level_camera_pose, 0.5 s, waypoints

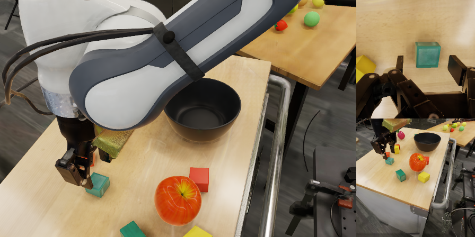R -149 500 381, 0 100 0, -38 0 -93, 61. Camera 549, 0 69 72, 100 0 0
R463625345500600500462500407061

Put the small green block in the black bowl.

R464629344500600500462500407060
